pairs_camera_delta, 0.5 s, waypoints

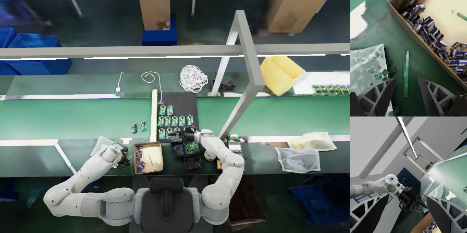R -32 135 1204, -98 -5 -21, -19 -26 95, 59. L -351 305 1286, 11 31 94, 80 54 -27, 35. Camera 1336, -1 -45 -89

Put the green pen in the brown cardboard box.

R: position x=+0 y=+0 z=+0 rotation rx=+0.0 ry=+0.0 rz=-0.1 grip=+1 | L: position x=-1 y=+14 z=+36 rotation rx=-1.6 ry=-0.8 rz=+1.9 grip=-17
